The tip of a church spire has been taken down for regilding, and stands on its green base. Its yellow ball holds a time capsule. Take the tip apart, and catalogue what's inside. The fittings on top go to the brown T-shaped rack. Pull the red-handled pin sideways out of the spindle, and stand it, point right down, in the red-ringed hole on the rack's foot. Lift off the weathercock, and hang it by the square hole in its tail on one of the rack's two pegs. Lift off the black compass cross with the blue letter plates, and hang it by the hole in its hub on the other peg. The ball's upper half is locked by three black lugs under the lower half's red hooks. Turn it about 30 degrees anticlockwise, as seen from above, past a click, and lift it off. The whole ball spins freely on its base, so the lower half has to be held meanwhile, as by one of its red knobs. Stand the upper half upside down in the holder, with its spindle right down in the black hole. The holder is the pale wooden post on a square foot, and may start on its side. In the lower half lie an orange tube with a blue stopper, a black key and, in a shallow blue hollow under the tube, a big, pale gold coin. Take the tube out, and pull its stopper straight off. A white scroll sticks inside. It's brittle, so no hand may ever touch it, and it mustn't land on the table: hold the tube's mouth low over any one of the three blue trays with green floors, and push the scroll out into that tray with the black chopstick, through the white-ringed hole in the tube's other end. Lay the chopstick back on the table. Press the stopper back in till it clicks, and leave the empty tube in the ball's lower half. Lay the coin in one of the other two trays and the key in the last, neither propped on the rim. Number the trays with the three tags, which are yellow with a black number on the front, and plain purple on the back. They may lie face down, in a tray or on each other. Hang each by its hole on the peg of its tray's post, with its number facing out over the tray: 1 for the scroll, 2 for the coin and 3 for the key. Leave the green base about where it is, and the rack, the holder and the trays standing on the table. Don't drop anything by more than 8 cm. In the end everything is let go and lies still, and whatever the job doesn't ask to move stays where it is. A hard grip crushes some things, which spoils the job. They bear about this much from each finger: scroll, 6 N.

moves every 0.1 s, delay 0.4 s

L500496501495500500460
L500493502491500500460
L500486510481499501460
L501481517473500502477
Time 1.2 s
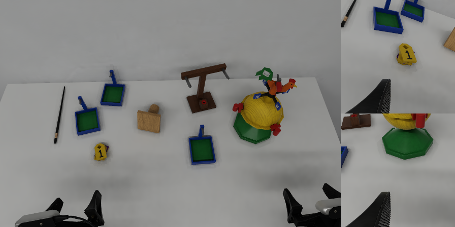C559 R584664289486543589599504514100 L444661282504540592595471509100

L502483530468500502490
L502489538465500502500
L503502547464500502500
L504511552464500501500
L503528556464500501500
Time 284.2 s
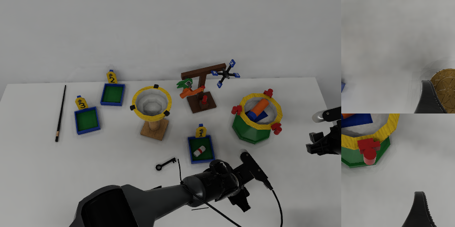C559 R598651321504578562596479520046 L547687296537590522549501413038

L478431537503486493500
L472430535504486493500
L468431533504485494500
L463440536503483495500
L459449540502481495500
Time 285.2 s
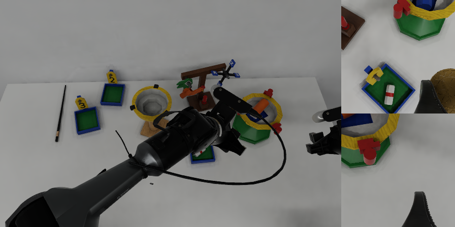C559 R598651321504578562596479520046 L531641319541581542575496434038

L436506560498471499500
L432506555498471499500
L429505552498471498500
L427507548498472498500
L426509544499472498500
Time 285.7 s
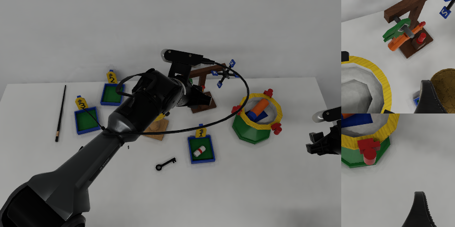C559 R598651321504578562596479520046 L508635343526579555595491469038

L433523540498475500500
L440535538496478500500
L450555536494483501500
L457568534493486502500
L461574530493488502500
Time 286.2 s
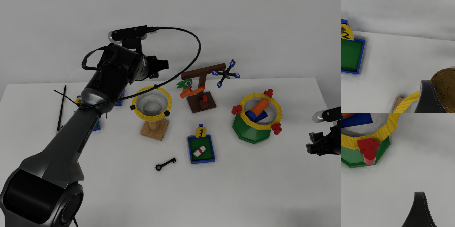C559 R598651321504578562596479520046 L478635362506579561599486509038

L461576527493489502500
L461574523494490501500
L461572520494490501500
L469564516496492501500
L476558514497494501500
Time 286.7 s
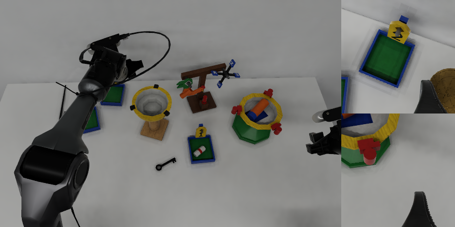C559 R598651321504578562596479520046 L459658373491585553594489533038

L486546511498497501500
L492536510
L495524507
L495516505
L495510503
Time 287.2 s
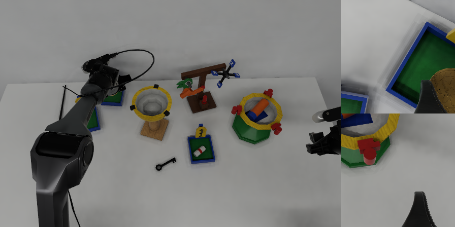C559 R598651321504578562596479520046 L447683378485589544589493545038

L495508502
L496508501
L495509500
L495509500
L495508500
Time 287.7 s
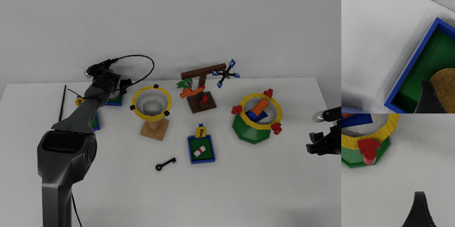C559 R598651321504578562596479520046 L447691380485589543589493545038

L496508499
L496506499
L498503499
hold
hold
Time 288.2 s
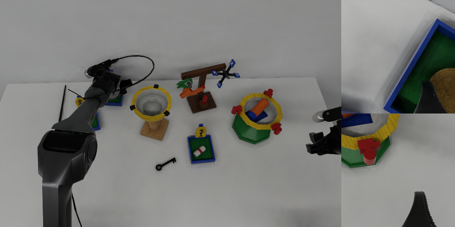C559 R598651321504578562596479520046 L446692380485589544589493545038

hold
hold
L500500500500500500514
L500500500500500500509
hold
hold
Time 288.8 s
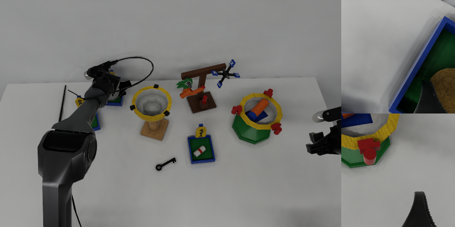C559 R598651321504578562596479520046 L446693380484589543589494545038

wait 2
L501495500
L503491499
L504478496501501499500
L503465494503501499500
L502448488505501499500
L500439482506501499500
L498434471505500499500
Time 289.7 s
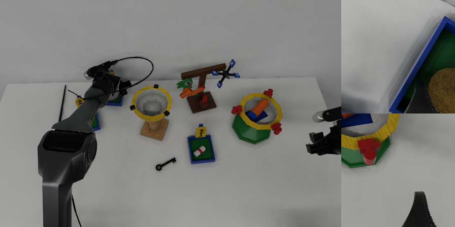C559 R598651321504578562596479520046 L446693380484589543589494545047

L496432462505500499500
L495434453504500500500
L495438448
L506451446500507501500
L517464445498514503500
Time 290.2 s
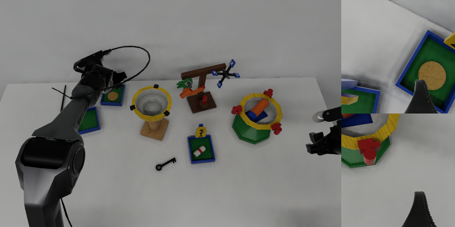C559 R598651321504578562596479520046 L445675375485586549589490545047

L535481445494527506500
L548492445492535508500
L553499444491541509500
L553501443492543509500
L549502441493544509500
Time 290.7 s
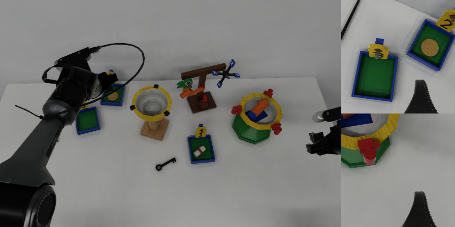C559 R598651321504578562596479520046 L446650353487583554593491536047

L546502440494545508500
L541503438495545507500
L538503436496545507500
L535504436497545506500
L532505437498544505500
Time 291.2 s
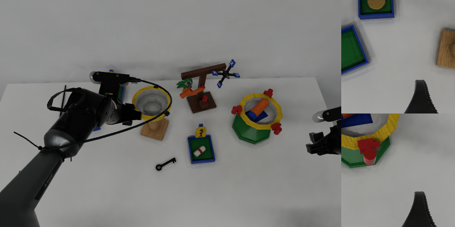C559 R598651321504578562596479520046 L465649334504588547599503487047

L530515455497537504500
L528524471495530504500
L528540497493518504500
L529554517492509504500
L526563525492503504500
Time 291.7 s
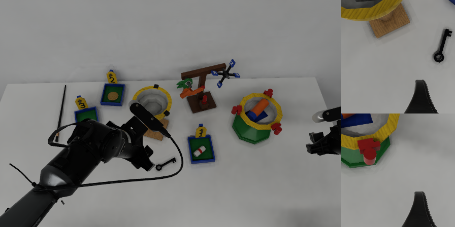C559 R598651321504578562596479520046 L482652308522592533568510427047

L524563527494501504500
L519549520496500502500
L515536514497500501500
L510518507
L508506503
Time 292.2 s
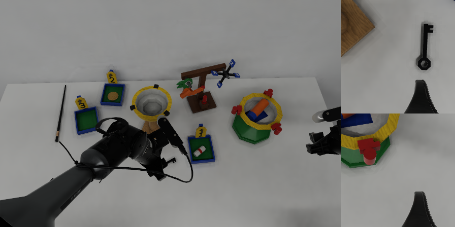C559 R598651321504578562596479520046 L490669309521596519552506415047

L506500501
L506499500
L506499500
L506499500
L505499499
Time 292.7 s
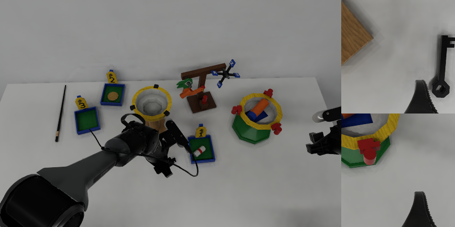C559 R598651321504578562596479520046 L493684315517597515552504415047

L503500499
hold
hold
hold
hold
L500505499499500501494
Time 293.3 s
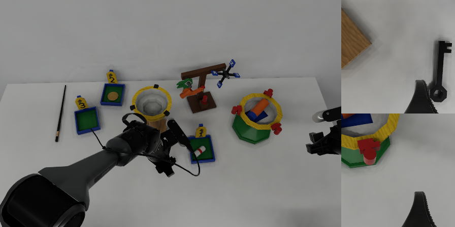C559 R598651321504578562596479520046 L494684315519597515552503415047

L500511500498500502494
L500519500497500502488
L500525501496500503488
L500524501497500502488
L500520501498500501489
L500513501500500500493
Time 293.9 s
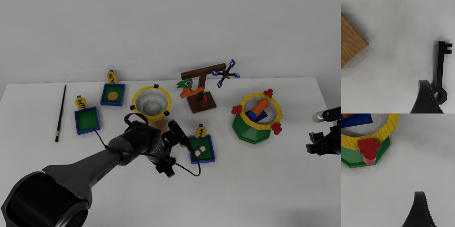C559 R597651321504578562596479520046 L495686315518598513551502414039

L500508501
L499504500
L498503499
L498503498
L498503498
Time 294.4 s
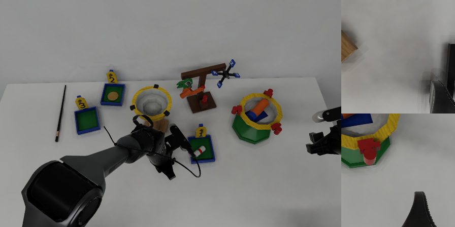C559 R597651321504578562596479520046 L495694315516598509551500414021

L498503498
L498502498
L498501499
hold
hold
hold
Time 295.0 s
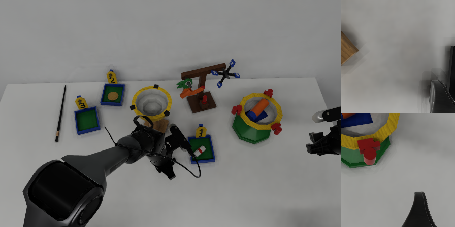C559 R597651321504578562596479520046 L495695315516598510551500414021

L500500500500499500494
L499500500500499500494
L499500500500499500490
L500500500500500500491
L499500500500500500493
L499500500500500500495
L499500500500500500495
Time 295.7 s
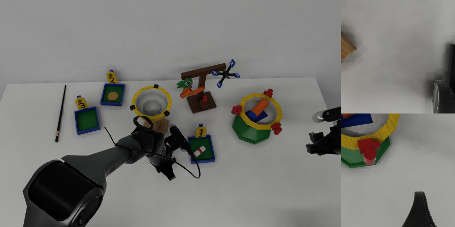C559 R597651321504578562596479520046 L495695315516598509551500414013

L500500500500500500495
L500496500500500500504
L500492501
L499484501
L499477500
L500476501
L501478503
L501485503
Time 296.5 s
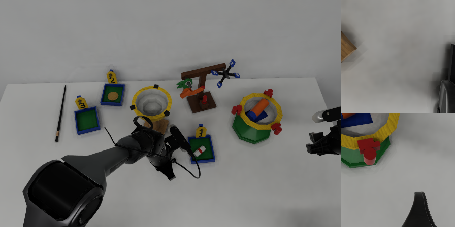C559 R597651321504578562596479520046 L495695315516598509551500414005

L501489503
L500491503
L500492504
L500492504
L501492504
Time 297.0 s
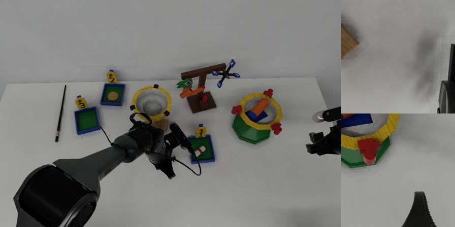C559 R597651321504578562596479520046 L495690314516598508551499414005

L501493503
L500496501
hold
hold
hold
hold
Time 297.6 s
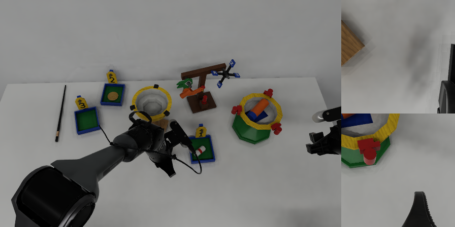C559 R597651321504578562596479520046 L495688315516598509551500414005

L496493494
L492485488501500500500
L481474482502498499500
L472468479501496499500
L461472497501491499500
L454479517500486499500
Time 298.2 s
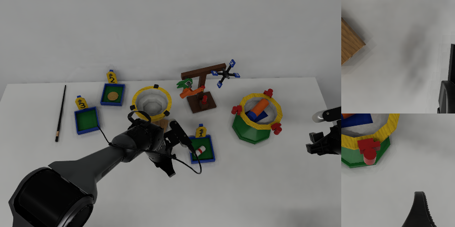C559 R597651321504578562596479520046 L495687315516598510551500414005

L445489536500482499500
L441493546500480499500
L437495548500479499500
L434499544498479499500
L430501537498480499500
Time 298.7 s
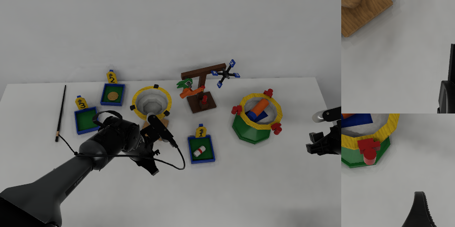C559 R597651321504578562596479520046 L480674314516598515562502421005

L427501532498480499500
L432506530498483499500
L437510531498485498500
L455525537498490498500
L470538542498494498500
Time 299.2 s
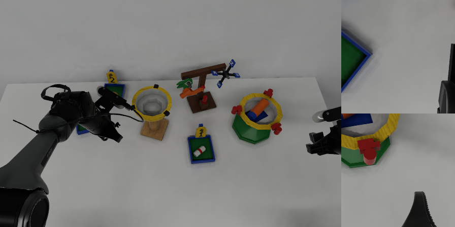C559 R597651321504578562596479520046 L454670330511597521581503442005

L486547537497498498500
L494551532496499498500
L498544521
L500536513498500499500
L502525507
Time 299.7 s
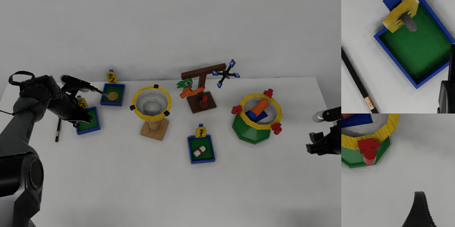C559 R597651321504578562596479520046 L428677346507598521592502461005

L503516505
L502510503
L502507503
L502506502
L503507501
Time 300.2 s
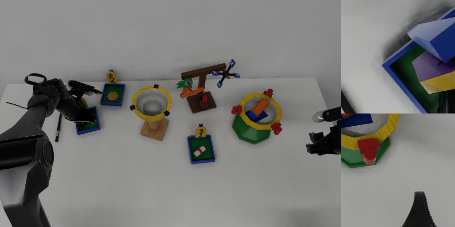C559 R597651321504578562596479520046 L426691351508598516592499462005

L503507501
L503506501
L502505500
L502503500
L501502500
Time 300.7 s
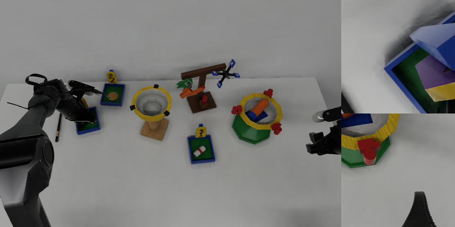C559 R597651321504578562596479520046 L426692352508598517592499462005

L501502499
hold
hold
hold
hold
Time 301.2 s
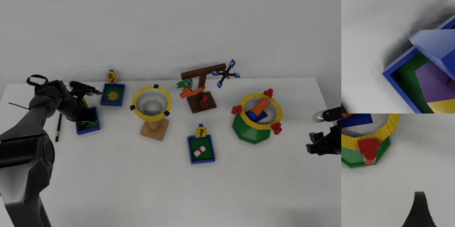C559 R597651321504578562596479520046 L426694352508598517592499462005

L500500500500500500516
L500500500500500500516
L500500500500500500509
hold
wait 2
L499495500
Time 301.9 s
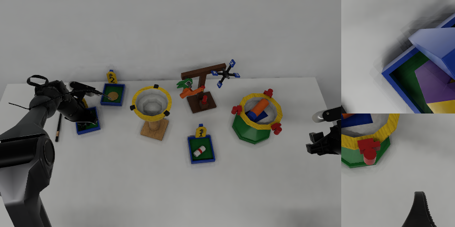C559 R597651321504578562596479520046 L426694352509598517592499462020

L499490500
L498478499503500501500
L497465498506500501500
L499449490509499502500
L500441482510499502500
L503438468510500501500
L504438458510500502500
L507443446509500502500
L509447440509500502500
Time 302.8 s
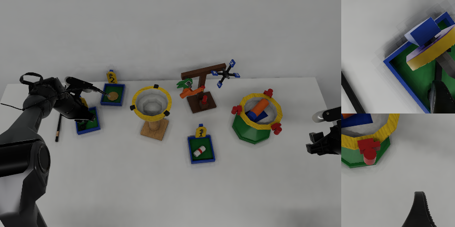C559 R597651321504578562596479520046 L427683350507597523592502461020

L508457436509500501500
L509465435509500501500
L507478448507500501500
L505486461506500501500
L502492479503499501500
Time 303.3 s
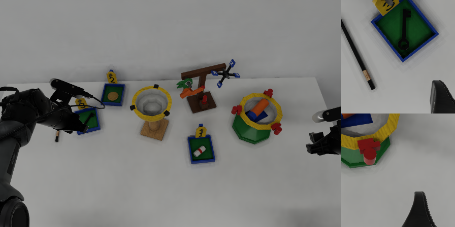C559 R597651321504578562596479520046 L431660330505594535592509462020

L500495491
L499496498
L499497499
L499497499
L499497499
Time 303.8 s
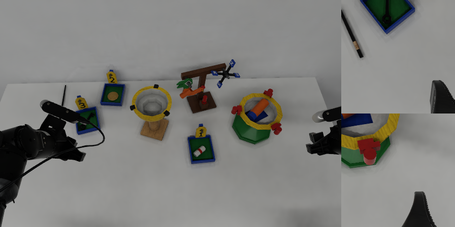C559 R597651321504578562596479520046 L434652313504591542592513462020

L499497499
L499498499
hold
hold
hold
